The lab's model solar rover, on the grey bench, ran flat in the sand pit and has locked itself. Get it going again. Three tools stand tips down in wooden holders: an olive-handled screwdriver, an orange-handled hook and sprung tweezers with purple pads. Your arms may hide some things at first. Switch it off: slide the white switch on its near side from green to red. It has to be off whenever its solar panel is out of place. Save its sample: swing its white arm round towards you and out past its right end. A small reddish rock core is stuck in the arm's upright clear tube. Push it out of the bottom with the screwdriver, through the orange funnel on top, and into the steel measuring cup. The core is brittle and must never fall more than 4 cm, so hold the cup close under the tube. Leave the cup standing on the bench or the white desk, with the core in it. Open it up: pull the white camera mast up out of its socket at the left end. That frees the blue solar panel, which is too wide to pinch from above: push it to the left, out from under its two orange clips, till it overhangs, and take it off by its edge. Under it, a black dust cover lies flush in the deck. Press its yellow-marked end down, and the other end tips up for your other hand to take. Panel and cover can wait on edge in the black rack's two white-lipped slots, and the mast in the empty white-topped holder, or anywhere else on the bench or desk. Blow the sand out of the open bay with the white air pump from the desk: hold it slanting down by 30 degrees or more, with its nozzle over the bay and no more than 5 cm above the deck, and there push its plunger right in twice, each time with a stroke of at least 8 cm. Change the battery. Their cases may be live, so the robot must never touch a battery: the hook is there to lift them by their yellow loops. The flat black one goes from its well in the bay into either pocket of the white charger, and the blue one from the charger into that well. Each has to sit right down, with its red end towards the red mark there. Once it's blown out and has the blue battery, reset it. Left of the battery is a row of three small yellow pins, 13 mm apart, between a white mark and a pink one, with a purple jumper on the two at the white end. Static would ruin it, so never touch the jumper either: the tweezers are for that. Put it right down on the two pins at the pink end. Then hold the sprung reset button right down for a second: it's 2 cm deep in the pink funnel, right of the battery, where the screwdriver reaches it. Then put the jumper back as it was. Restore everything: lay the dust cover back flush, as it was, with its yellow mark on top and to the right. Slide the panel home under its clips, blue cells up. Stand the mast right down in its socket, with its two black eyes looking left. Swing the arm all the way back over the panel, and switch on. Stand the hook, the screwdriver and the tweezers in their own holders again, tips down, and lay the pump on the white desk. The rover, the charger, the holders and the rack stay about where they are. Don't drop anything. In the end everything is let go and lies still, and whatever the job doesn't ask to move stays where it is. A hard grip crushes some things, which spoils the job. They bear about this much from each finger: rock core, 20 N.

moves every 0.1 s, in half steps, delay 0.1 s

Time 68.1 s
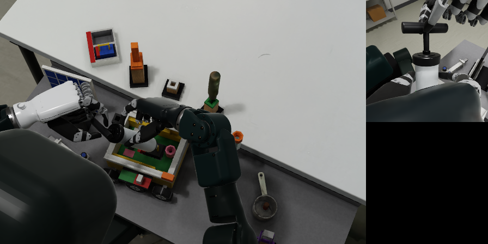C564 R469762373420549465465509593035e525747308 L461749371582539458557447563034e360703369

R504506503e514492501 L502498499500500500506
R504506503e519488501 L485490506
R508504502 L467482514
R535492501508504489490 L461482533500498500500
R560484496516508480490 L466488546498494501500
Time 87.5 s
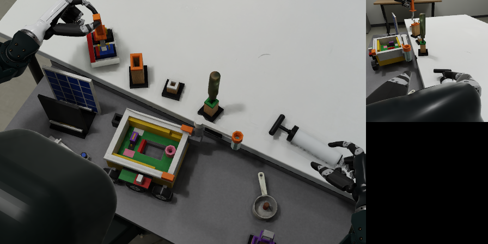C564 R577761361430529565568501574052e549755272 L452754445598508517483500598015e371719373

L502514499
hold
L501496502
hold
hold
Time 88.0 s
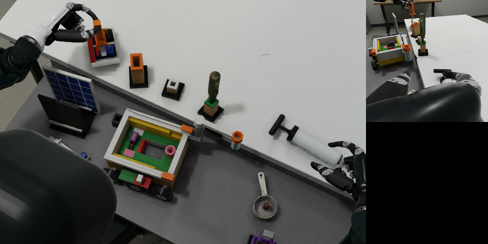C564 R577761361430529565568501574052e549755272 L452757444598508518482501598015e372722372

hold
hold
L501502502
L503504501503500501490
L502510503
L499514507
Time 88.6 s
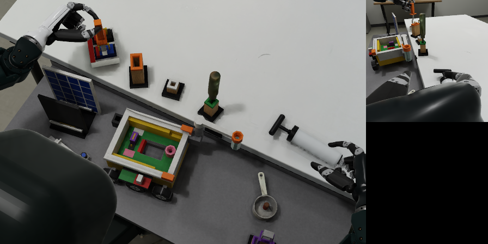C564 R577761361430529565568501573052e549755272 L453757445598507518482500598015e373723372

L498510513
L499506514
L498502517
L499498519
L499482514
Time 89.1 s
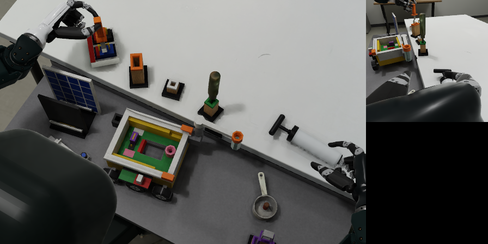C564 R577761361430529565568501573052e549755272 L452758449598508518482500598015e374724373

L499468507
L499468503
L496472505
L497466502
L498454501
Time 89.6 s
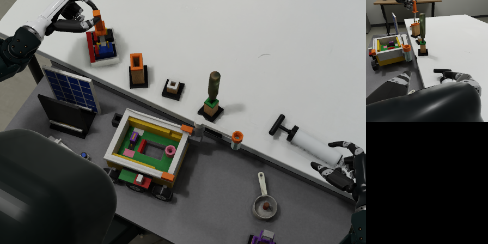C564 R577761361430529565568501573052e549755272 L452753449598508518482500598015e374721374

L497450504
L497454504
L498474501
L498486501
L498496501
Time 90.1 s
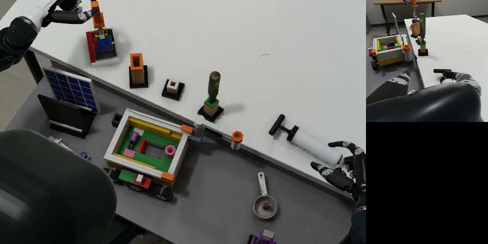C564 R577761361430529565568501573052e549755272 L452746449598508517483500598015e372717374

L497496502
L497496502
L497496502
L498496501
hold
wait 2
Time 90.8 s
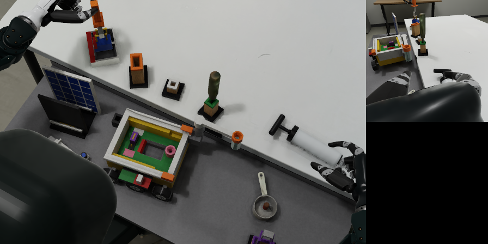C564 R577761361430529565568501573052e549755272 L452745449598508517483500599015e371716374

hold
L502500487500502500490
L506498474500506500490
L511496446500512500490
L514494423500516500490
L523494405500520500490
L528496398498522501490
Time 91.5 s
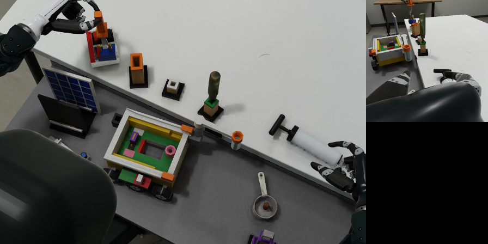C564 R577761361430529565568501574052e549755272 L457742432600507504496500600015e367714372

L537496394498522501490
L544494398498522501490
L554496396500522500490
L561500400501522502490
L563504399500524500490
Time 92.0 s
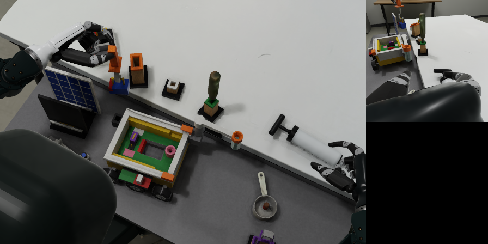C564 R577761361430529565568501574052e549755272 L469741408599508486514501599015e366713372

L566504397499526498490
L561510400499524498490e536504519
L557512402500524500490e541502521
L549516415500522500490
L540520432501518497490
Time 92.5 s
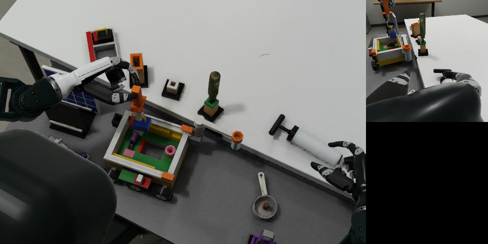C564 R577761361429529565568501574052e549755272 L481743387595508469531502595015e372715374

L523538460500510500490
L511550478498506501490e518518504
L503546489e513510502
L501536497
L503514498
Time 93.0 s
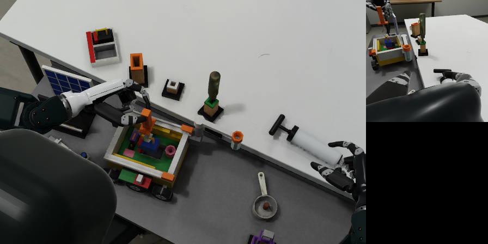C564 R577761361429529565568501574052e549755272 L484752381593508463537502593015e376719375

L503506498
hold
hold
hold
hold
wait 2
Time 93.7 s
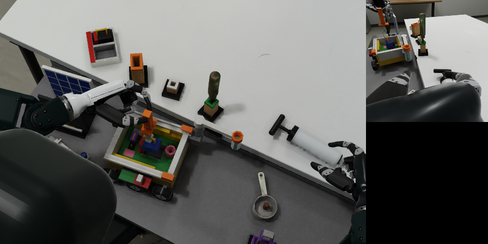C564 R577761361429529565568501574052e549755272 L484753381593508463537501593015e377720375

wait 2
L504504503
L509508504
L508508502
L504510500
L501514497
L498518497
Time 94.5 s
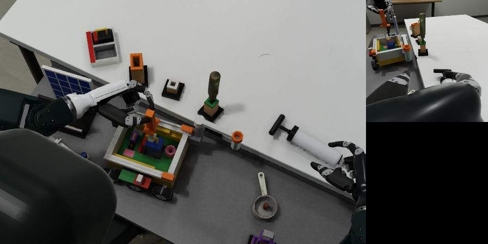C564 R577761361429529565568501574052e549755272 L485755382593508464536501593015e378721375

L498514497e505494504
L499508498e506490506
hold
L502494503
L501496502
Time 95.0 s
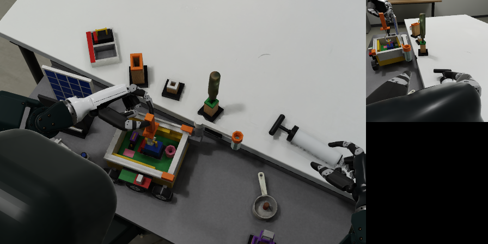C564 R577761361429529565568501574052e549755272 L485757381593508463537501593015e379721376

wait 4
L500502500
L500504500
L502502499
L503500501
L502510499
L501522497
L500530496
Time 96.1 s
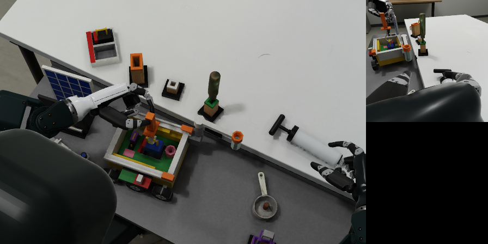C564 R577761361429529565568501574052e549755272 L486758382593508464536501593015e379722376

L500534496
L500524496
L500522496
L500520496
L500520496
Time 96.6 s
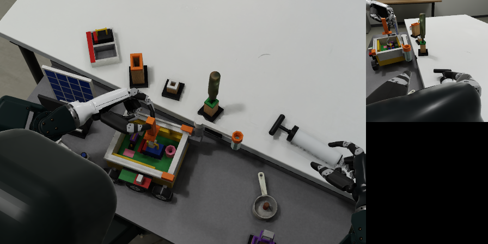C564 R577761361429529565568501574052e549755272 L485763382593508464536501593015e380725375

L499516494
L499516494
L499518494
L501520493
L499516494
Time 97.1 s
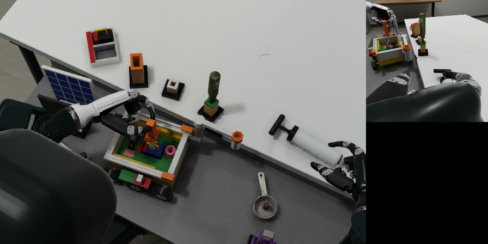C564 R577761361429529565568501573052e549755272 L485766382593507464536501593015e380727374

L500510496
L500506496
L500506496
L500504496
L500504496
L501504497
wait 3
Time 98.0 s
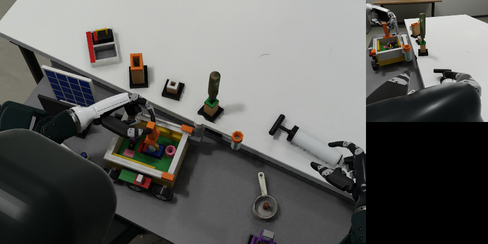C564 R577761361429529565568501573052e549755272 L485767381593508464536501593015e380728374

hold
L493500492
L487502484
L483502477
L483502477
L489490488
L495478496
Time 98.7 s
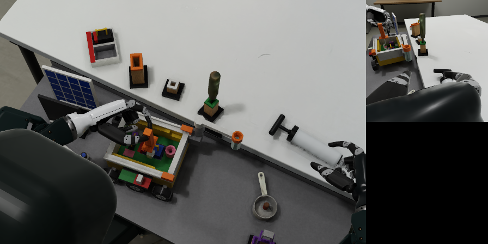C564 R577761361429529565568501573052e549755272 L483767376592507463537502593015e378727373

L497460504
L499444507
L499434514
L498434517504496500490
L493446557503488501490
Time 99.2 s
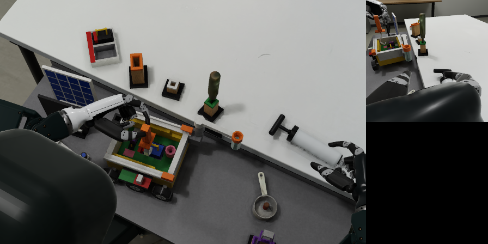C564 R577761361429529565568501573052e549755272 L483757377593508464536502593015e377721375

L491456594502482499490
L485458630504476500490
L482454640504474500490
L481450646504472500490
L478448645503472498490
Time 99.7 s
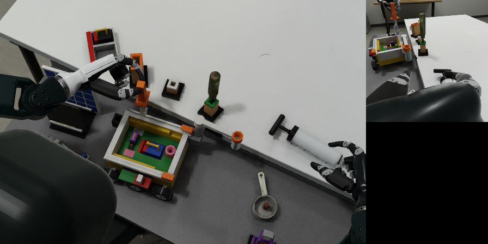C564 R577761361429529565568501573052e549755272 L479748405598508482518503598015e376714377

L480460637503472498490
L482474632504470500490
L486496597500476500490
L493514561498484501490
L496514530498492501490
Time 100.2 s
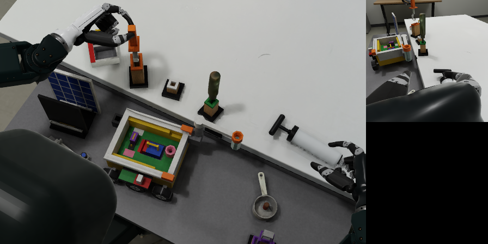C564 R577761361429529565568501573053e549755272 L474744432600508504496500600015e380711378

L500506509
hold
hold
hold
hold
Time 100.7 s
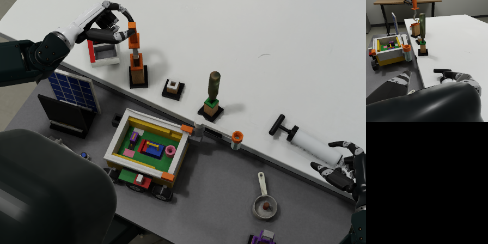C564 R577761361429529565568501573053e549755272 L474745433600508505495501600015e381713379

hold
L499504498
L497508495
L496516497
L497520499
L500522500
L498524501
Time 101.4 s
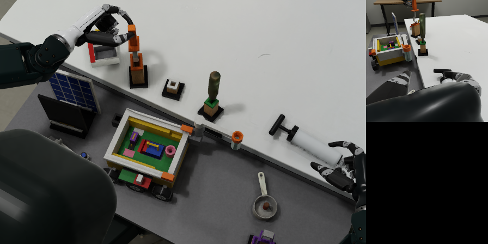C564 R577761361429529565568501573053e549755272 L474748433600508505495502600015e381715378

L500536500
L501548497
L500540496
L495546496
L493558495497498504490
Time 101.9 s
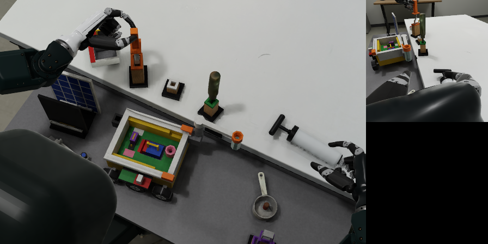C564 R577761361429529565568501573053e549755272 L475751434600505505495500600015e383718378

L494560494496498505490
L495534498
L497522499
L497520499
L497520499
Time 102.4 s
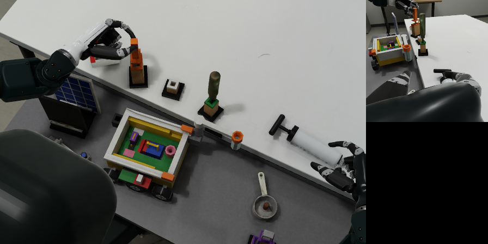C564 R577761361429529565568501573053e549755272 L474761433600507506494502600015e384723377

L498520501
L498520501
L497518499
L498510497
L499506498
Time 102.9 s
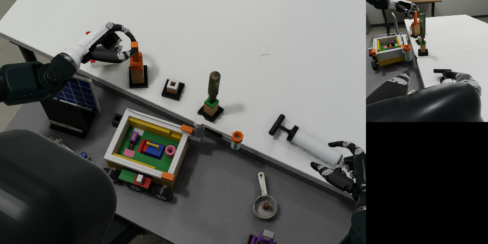C564 R577761361430529565568501573053e549755272 L474764433600507506494502600015e385725377

hold
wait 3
L499502498501500502540
L497502499500500500540
L498500501500500500525
L500498500500500500506
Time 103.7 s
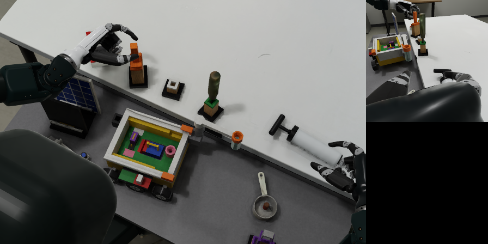C564 R577761361430529565568501573053e549755272 L474765433600507506494502600044e385725376

hold
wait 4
L477496499
L456492499
L445496492505506504500
L446502482508512510500
